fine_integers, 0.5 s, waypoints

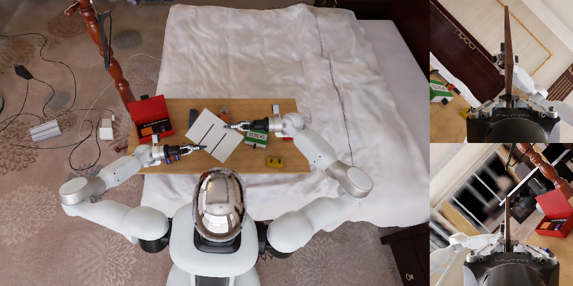R 489 -16 421, -4 99 -11, 69 -5 -72, 10. L 422 75 347, 10 -98 17, -69 5 72, 8. Camera -168 6 1376, 51 2 -86, 5 -100 1
48939,-1602,42082,-15708,-6704,-5410,1021,42188,7530,34692,13601,-4569,7101,800

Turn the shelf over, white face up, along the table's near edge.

48971,-1614,42046,-15739,-6742,-5408,2930,42169,7534,34685,13603,-4583,7101,0
